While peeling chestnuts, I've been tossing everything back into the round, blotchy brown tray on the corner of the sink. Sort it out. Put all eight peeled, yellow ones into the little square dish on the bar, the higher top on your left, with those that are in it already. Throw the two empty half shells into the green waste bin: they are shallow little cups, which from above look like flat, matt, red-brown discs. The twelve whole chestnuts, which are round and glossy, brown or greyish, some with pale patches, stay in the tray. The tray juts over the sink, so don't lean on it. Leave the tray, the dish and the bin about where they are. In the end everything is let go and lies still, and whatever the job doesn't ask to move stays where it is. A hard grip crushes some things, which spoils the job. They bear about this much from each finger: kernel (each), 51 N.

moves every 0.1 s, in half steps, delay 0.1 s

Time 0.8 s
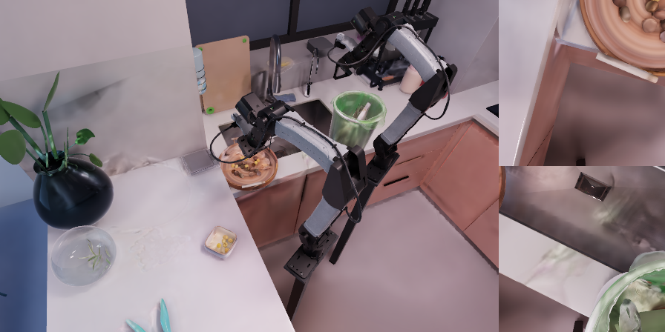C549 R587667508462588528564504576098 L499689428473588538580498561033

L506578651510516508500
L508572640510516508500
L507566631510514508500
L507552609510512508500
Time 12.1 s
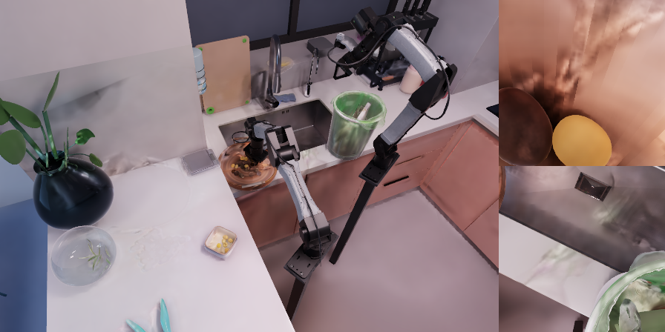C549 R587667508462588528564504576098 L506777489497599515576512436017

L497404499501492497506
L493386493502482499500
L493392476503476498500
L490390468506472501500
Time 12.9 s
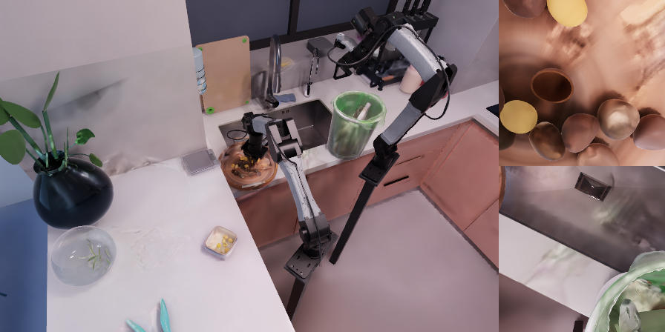C549 R587667508462588528564504576098 L505763478496599510587508451017

L469382415518446505500
L461370403519436506500
L460368387519430506500
L457372384519428506500
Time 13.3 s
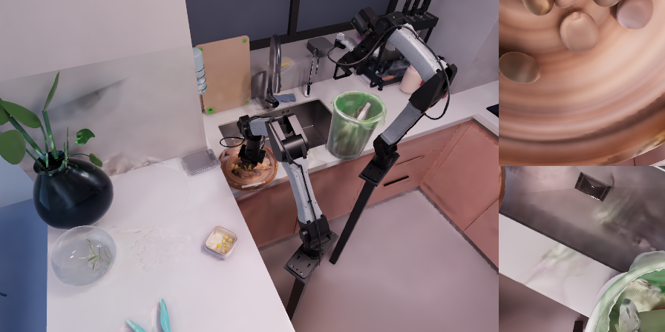C549 R587667508462588528564504576098 L500751460492599510597510476017

L461388374516428506500
L465400367515428504500
L466416358512428504500
L468424353512428504500
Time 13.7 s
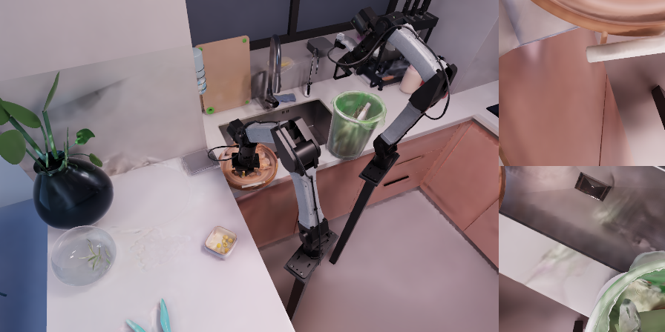C549 R587667508462588528564504576098 L493738438486598512598512514017

L469436347509428503500
L472444342509430503500
L474456341508430502500
L477464342508432502500
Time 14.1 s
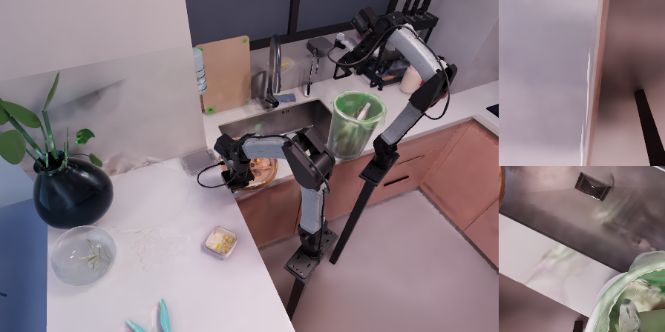C549 R587667508462588528564504576098 L486730413481598509585512551017

L480472357508440502500
L484476373508446502500
L489480399507458500500
L493482418508464502500
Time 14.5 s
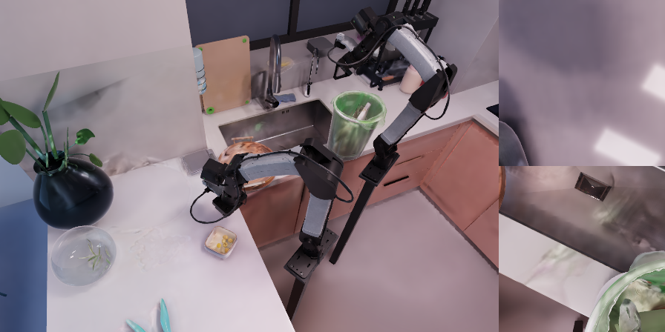C549 R587667508462588528564504576098 L480729387478597503562512578017

L497484439508476502500
L501484451507482503500
L499482467505492504500
L499482474505498504500
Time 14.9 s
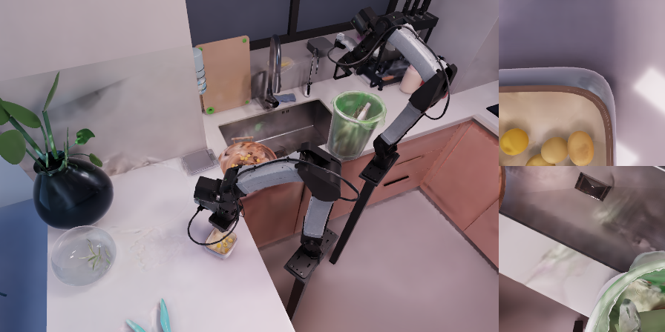C549 R587667508462588528564504576098 L478730375479598500548510587017

L501482480505504504500
L500484483505506504500
L500484490505508504500
L501484494505508504500
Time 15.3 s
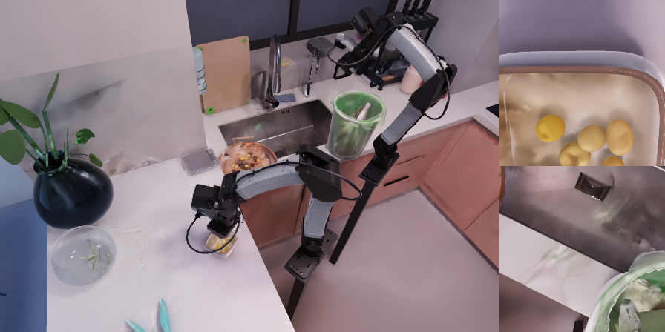C549 R587667508462588528564504576098 L477730370479598500546509588017

L503484501503508505500
L503484505503506505500
L503484508503506505500
L503482508503504505500
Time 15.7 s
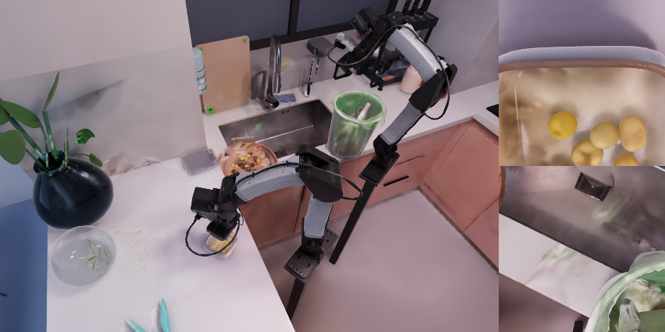C549 R587667508462588528564504576098 L477730369479598501547509588017

L503482508503504505500
L503482508505504504500
L503484508505504504500
L505488507
L505494504
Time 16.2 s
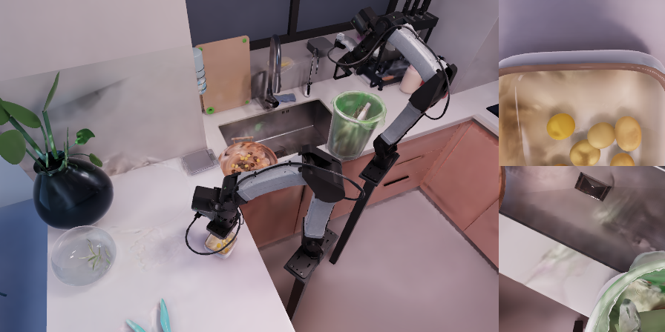C549 R587667508462588528564504576098 L476728369477597502548509587017

L506500501
L504502499
hold
hold
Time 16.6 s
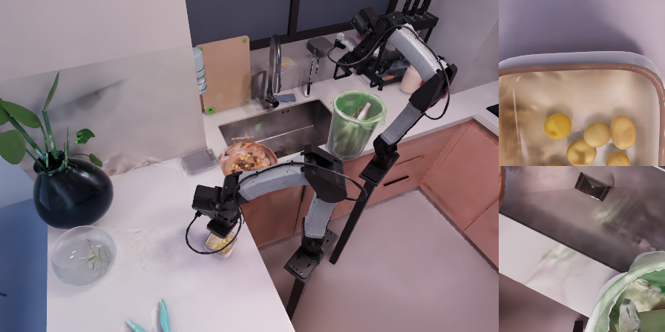C549 R587667508462588528564504576098 L477727370477597503548509587017

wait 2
L491514504
L480526506
L478540507
L478552507
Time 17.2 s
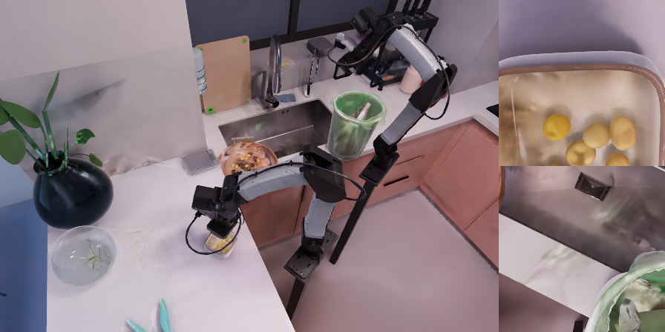C549 R587667508462588528564504576098 L476729370477597503548508587017

L483548507
L485540506
L485524506498498504514
L485514506498500504512
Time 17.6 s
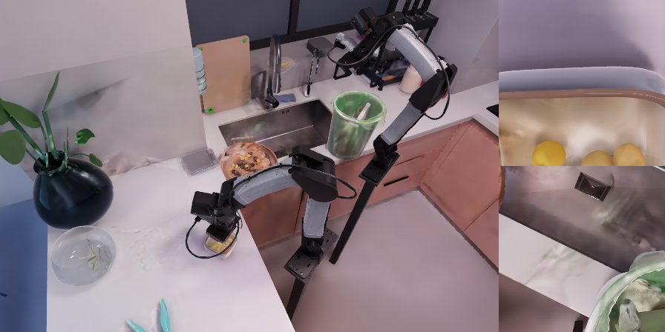C549 R587667508462588528564504576098 L476735370479598503548508587019

L486492505499498503507
L491476504
L496452519
L498426536499500503500
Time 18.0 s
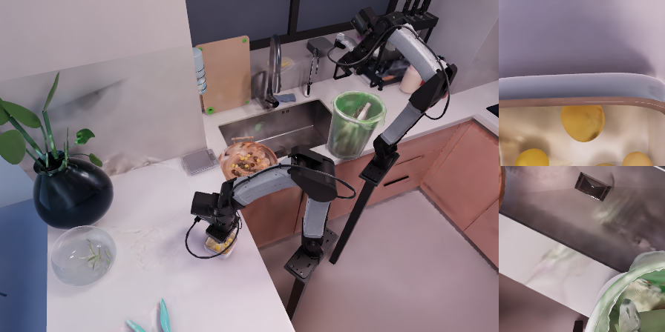C549 R587667508462588528564504576098 L475735370479598503549508587028

L511432584501504504500
L527452622501506502500
L544480647502506496500
L546492650503502493500
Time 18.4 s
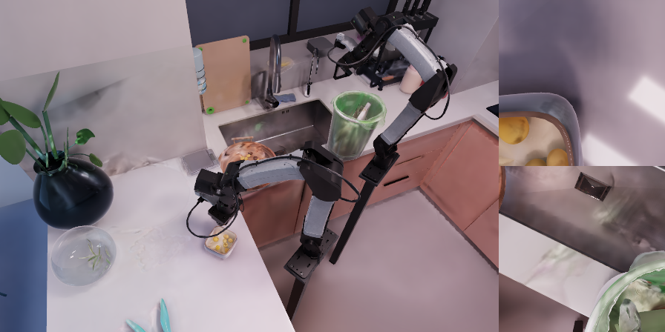C549 R587667508462588528564504576098 L479727385478597507556507583028

L538498648502496496500
L534506649502494496500
L535518651501494494500
L535524651501494497500
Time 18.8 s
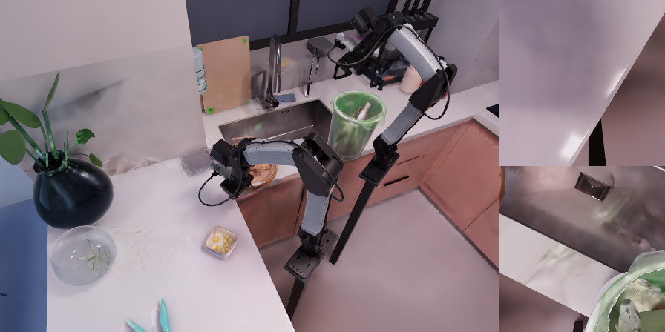C549 R587667508462588528564504576098 L488727410483598510563503578028

L533532652502496499500
L531538653502496499500
L529544652504498499500
L526550656506498501500
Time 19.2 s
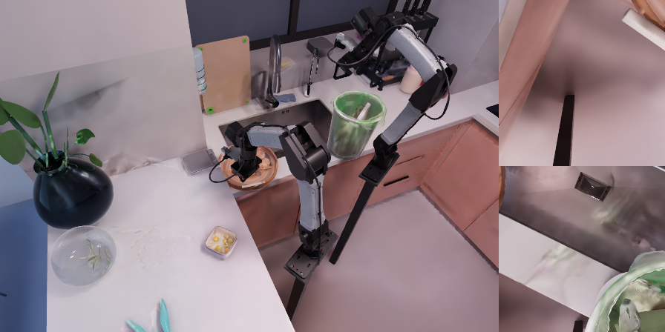C549 R587667508462588528564504576098 L496732434488599510567500575028

L531556656507500500500
L533562659507500500500
L536566657506502498500
L537568654508502497500
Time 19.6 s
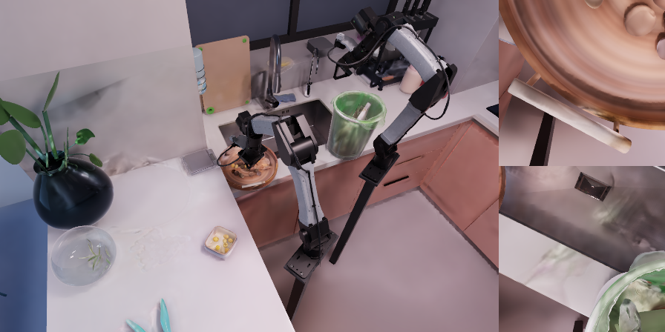C549 R587667508462588528564504576098 L502741458490599512570498571028

L536564638506502498500
L534560622505502497500
L531554595
L528552577498500497500
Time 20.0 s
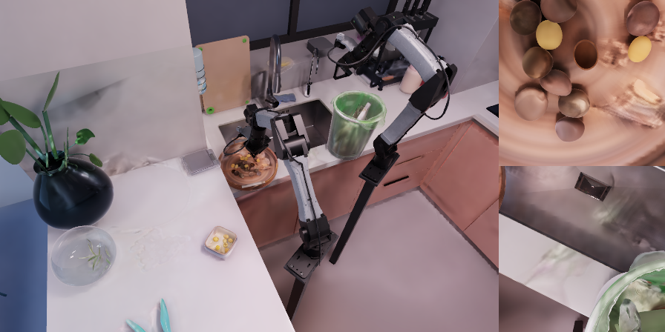C549 R587667508462588528564504576098 L507750481491598518573494568028

L522554550
L518556536493498497500
L514558517493496497500
L510556510494496499500
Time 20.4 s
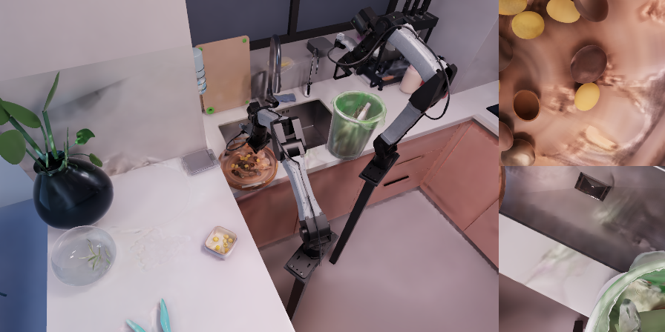C549 R587667508462588528564504576098 L510756491493598519574492567028

L509550506
L508544512
L506538515
L506534515
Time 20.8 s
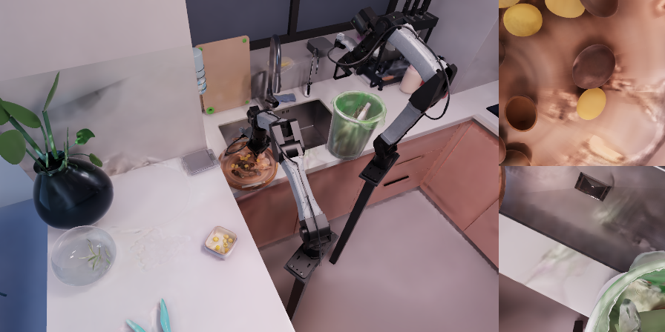C549 R587667508462588528564504576098 L510761490494598516574493567028

L506528513
L506524513
L506522513
L508522512
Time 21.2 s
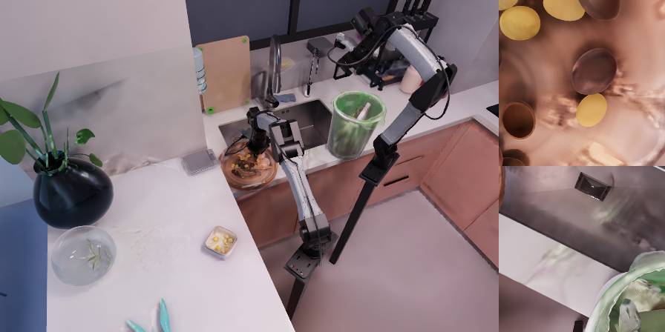C549 R587667508462588528564504576098 L510763490494598516573493568028

L508522512
L508522512
L506520508
L502512503
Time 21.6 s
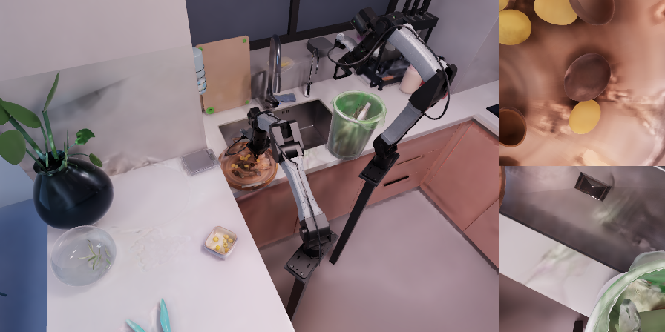C549 R587667508462588528564504576098 L511765491494598517573493568028

hold
L494496502
L494496502
L496496501
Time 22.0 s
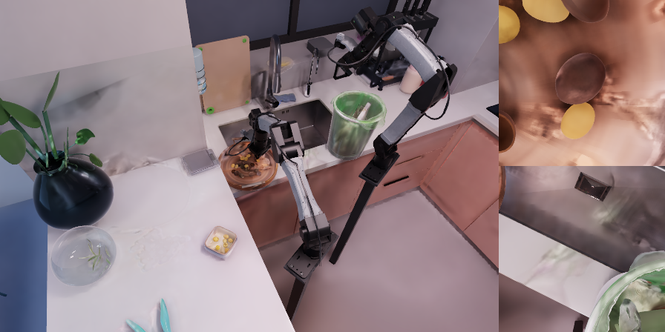C549 R587667508462588528564504576098 L511766492494598516573493568028

L496496501
hold
hold
hold
